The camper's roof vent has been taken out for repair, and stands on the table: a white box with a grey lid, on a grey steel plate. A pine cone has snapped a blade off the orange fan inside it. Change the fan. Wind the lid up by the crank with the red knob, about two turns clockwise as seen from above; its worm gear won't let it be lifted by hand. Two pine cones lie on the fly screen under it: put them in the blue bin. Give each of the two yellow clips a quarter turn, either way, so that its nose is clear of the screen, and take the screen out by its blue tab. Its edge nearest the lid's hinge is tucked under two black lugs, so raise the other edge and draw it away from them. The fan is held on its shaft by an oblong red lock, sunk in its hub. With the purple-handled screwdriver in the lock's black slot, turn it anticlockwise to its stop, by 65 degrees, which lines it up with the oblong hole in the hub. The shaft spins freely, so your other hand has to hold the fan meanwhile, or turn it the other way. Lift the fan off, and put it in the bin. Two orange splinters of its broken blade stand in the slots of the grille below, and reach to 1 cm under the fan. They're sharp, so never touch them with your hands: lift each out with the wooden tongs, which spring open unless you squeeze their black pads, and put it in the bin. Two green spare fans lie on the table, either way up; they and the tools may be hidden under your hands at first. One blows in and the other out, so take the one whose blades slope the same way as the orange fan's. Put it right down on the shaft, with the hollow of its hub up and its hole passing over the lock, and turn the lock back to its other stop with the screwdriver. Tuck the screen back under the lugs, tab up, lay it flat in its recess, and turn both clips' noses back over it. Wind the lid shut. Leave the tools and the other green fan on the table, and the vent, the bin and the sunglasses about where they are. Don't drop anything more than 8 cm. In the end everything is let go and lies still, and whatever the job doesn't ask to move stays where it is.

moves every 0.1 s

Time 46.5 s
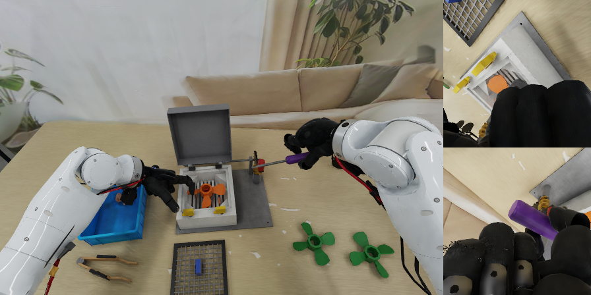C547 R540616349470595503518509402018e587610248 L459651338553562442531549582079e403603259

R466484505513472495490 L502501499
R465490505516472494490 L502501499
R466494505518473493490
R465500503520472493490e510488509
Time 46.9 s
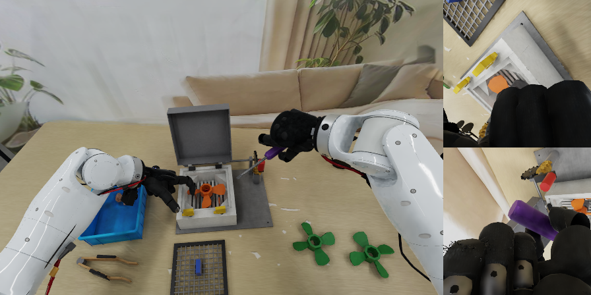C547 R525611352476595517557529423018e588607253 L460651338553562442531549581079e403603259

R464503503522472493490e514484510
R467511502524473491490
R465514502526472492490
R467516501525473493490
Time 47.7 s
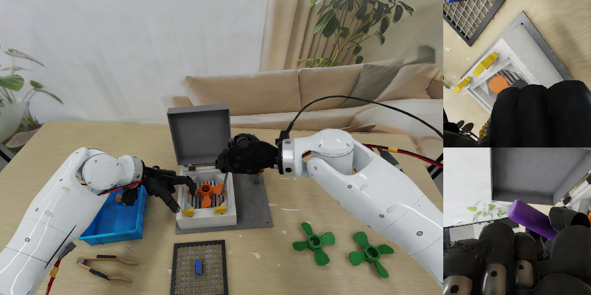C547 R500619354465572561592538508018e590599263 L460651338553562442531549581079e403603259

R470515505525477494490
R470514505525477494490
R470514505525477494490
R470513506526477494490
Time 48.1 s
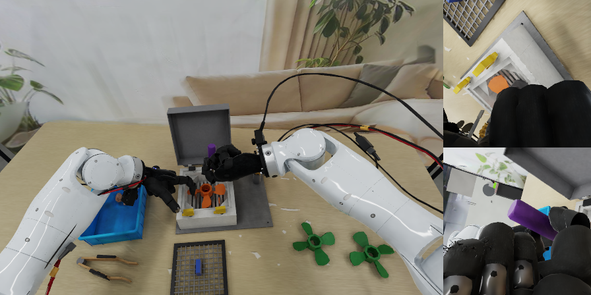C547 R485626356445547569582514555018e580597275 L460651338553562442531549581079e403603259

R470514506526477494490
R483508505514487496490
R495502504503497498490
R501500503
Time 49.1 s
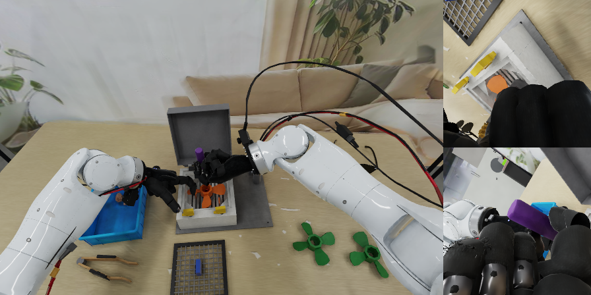C547 R479629357436538567572500569018e572595281 L460653339553563443531548582079e403604259

R498508498499500502490 L501520498
R499509498 L501518498
R500509499 L500515499
R500507500 L499514499
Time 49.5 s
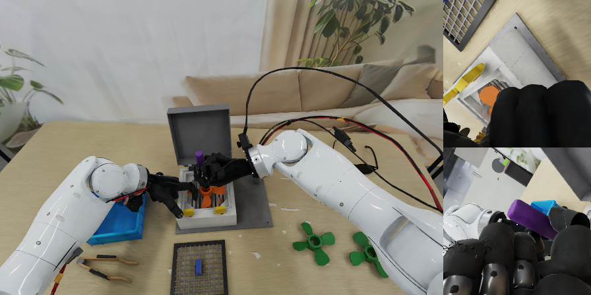C547 R479632357435538567572502569018e571596281 L461660338553562443531549582079e405605259

R500507500 L497508502
R500508500 L495503504
R499505500e501496503 L495499507
R499503499e502496503 L495498507
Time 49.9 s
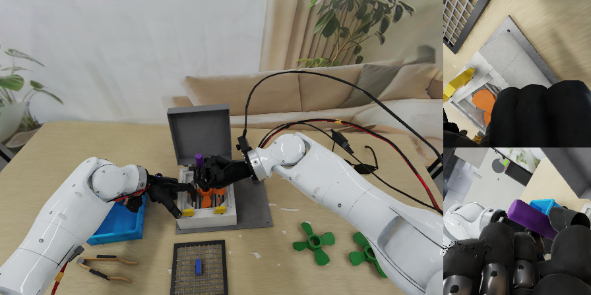C547 R478634356435538566572502569018e571596281 L459661339553562442531549581079e405604260

L496498508
L496499508
L496499508
L496499508
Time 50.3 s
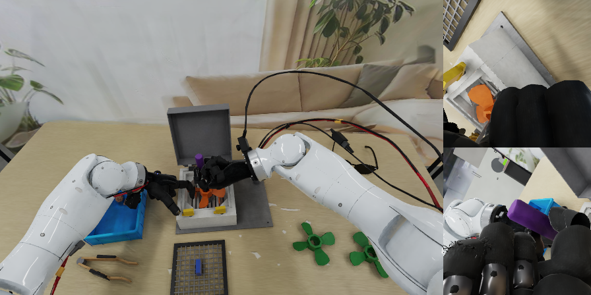C547 R478634356436538566572502569018e571596281 L458661342553562442531549581079e406604263

L497499509
L498499509
L498499505
L499499502
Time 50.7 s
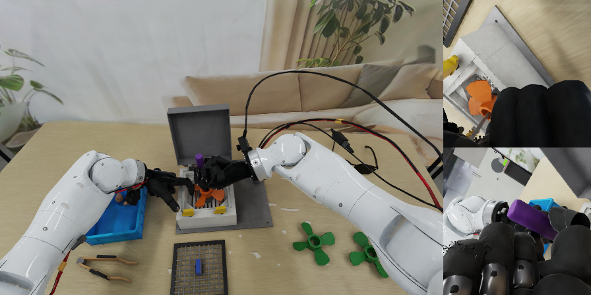C547 R479634356436538567572502569018e571596282 L457661344553562442531549581079e407603265

hold
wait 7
R501501500499497501490
R501503501499495501490
R501505502500497500490
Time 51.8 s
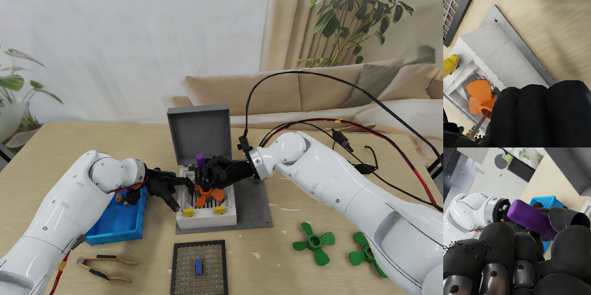C547 R479634357432537564569503572018e569595283 L457661344553562442531549581079e407603265

R500504501500498500490
R500505500
R499505500
R499505500
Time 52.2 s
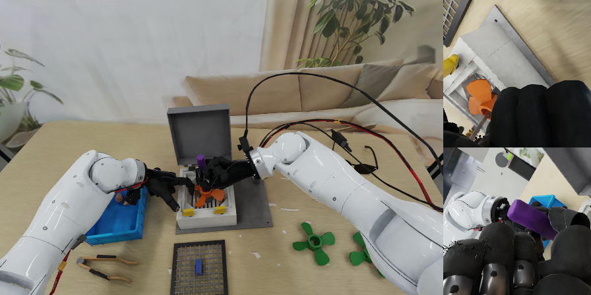C547 R479636357432537563569503573018e568595284 L457661344553562442531549581079e407603265

R499505499
R499504499
R500503499
R500502499
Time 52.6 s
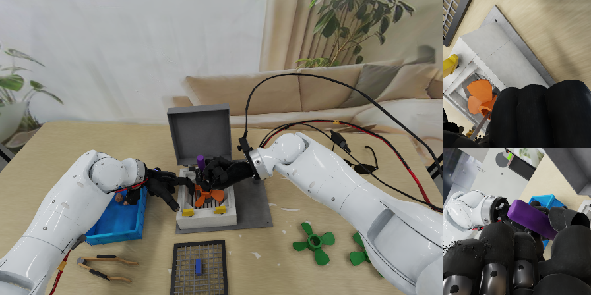C547 R479636357431537563568503573018e567595284 L457661344553562442531549581079e407603265

R500502499
R500502499
R500502499
R500502499
R500502499
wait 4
R500500500500499500490 L499500504499500500500
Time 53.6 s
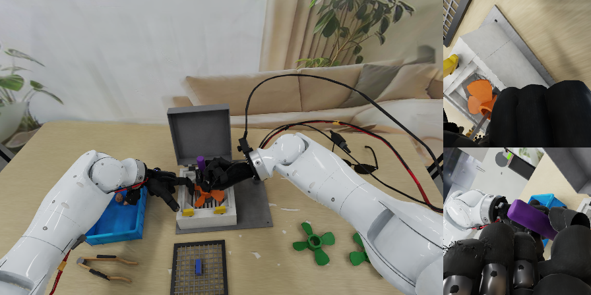C547 R479637357431537562568503573017e567595284 L457661345553562442531549581079e407603265

R500500500500497500490 L499499508
R500499501500497500490 L501499510
R499499501500497500490 L502500509
R500499501500497500490 L503500509
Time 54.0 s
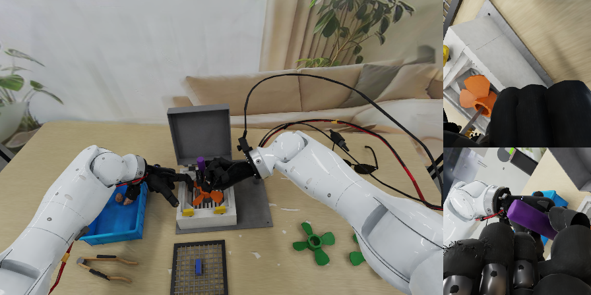C547 R479637357429538559565503576017e565594285 L456661348553562442531550581079e409601269

R500499501500497500490 L503500509
R500499501500497500490 L504500509
R500499501500497500490e494489509 L505500509
Re498490507 L504500506
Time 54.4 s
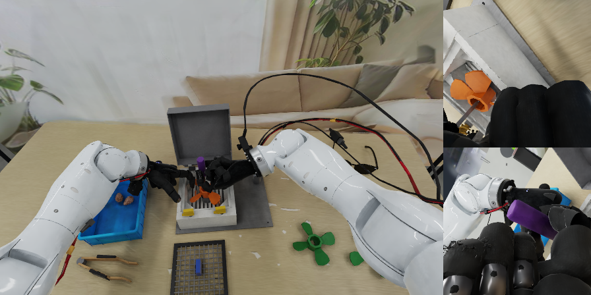C547 R479637356426538556562504578017e562592287 L457661351553562442531550581079e411600272

R500500501501497499490 L504500505
L505500505
R500499502501498500490 L506499505
L506500505
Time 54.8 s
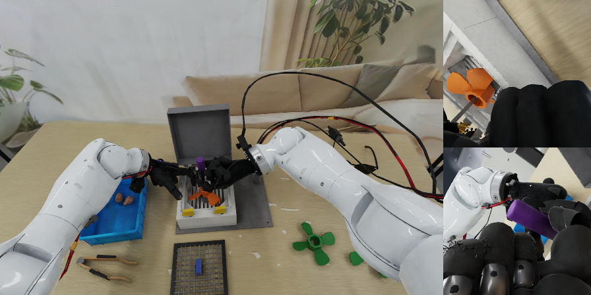C547 R479637356425537554559503580017e560590289 L458661353553562442531550581079e412599274

R500499502500498500490 L506500506
Re494492506 L506500505
Re498493505 L504500502
L503500500
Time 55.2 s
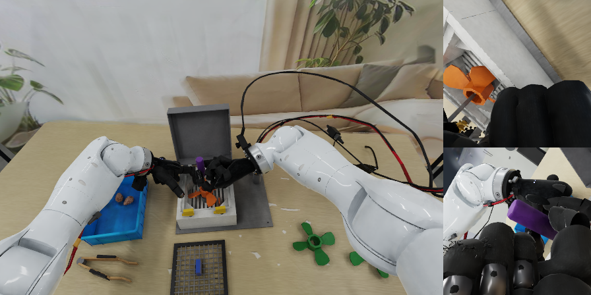C547 R479637357424537553558503582017e559589290 L459661355553562442531550581079e414598276

L502500500
R501499501 L502500500
L502500500
L502500500
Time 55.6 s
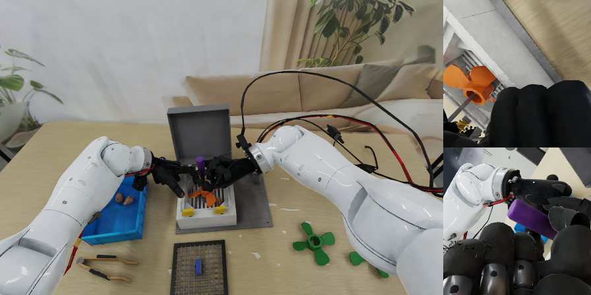C547 R479637357424537553558503581017e559589290 L460661355553562442531550581079e414598276

hold
L503500502
L505500504
L504500503
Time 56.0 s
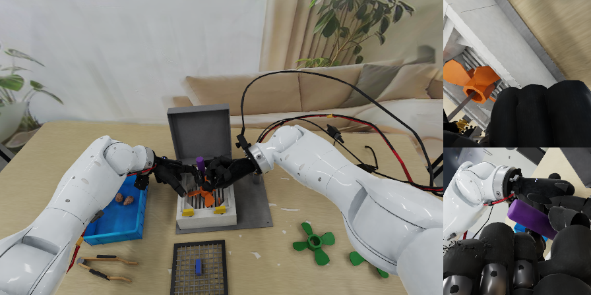C547 R479637357424538553558503582017e559588290 L461661355553562442531550581079e415598276

L503500503
L504500504
L505500504
L505500503
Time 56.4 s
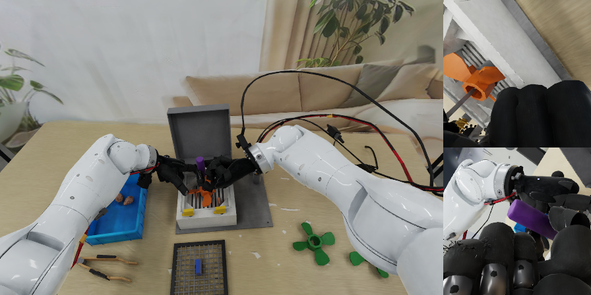C547 R479637357424537553558503582017e559588290 L463661357553562442531550581079e416597278

L505500503
L505500503
L505499503
L500500500
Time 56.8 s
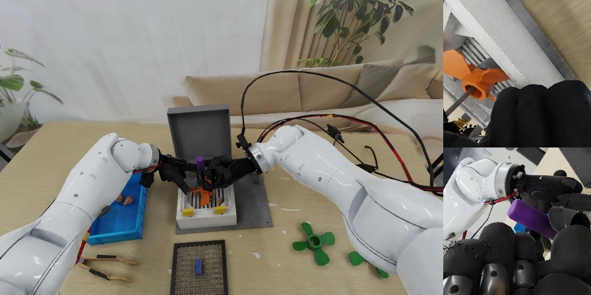C547 R479637357424537553558503581017e559588290 L464661357552562442531550581079e417597279

L500500500
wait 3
L497499499
L494498497
R500491500 L494488497
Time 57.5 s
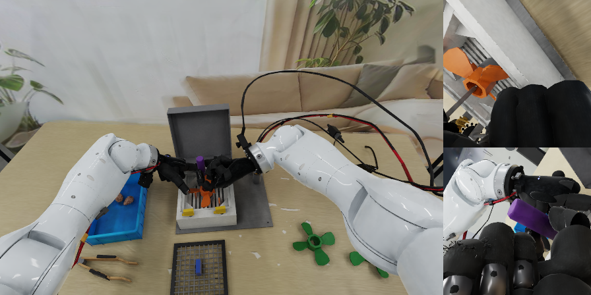C547 R479636357424537553558503581017e559588290 L463660357553562442531550581079e416597278

R500483500 L496479498
R500479499 L498473501
R500480499 L498473501
R500489499e508490503 L498484500
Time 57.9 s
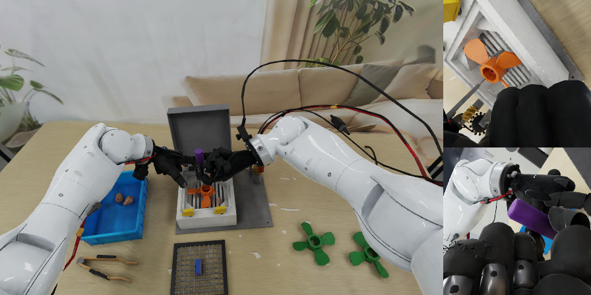C547 R479629357424537553558503581017e564586290 L463651357553561442531550581079e414597277

R500496499e503492503 L499495500
R501504497 L498501499
R501503498 L498502499
R500502499 L498501499
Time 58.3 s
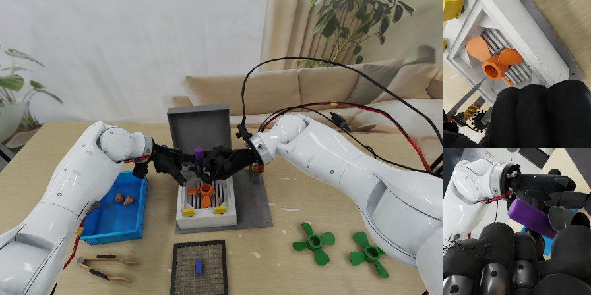C547 R479628357424537553558503581017e565584291 L463649357553562442532549581079e413597277

R500502499 L498501499
L498501499
hold
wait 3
R519496500489510501490 L505501501511508503496
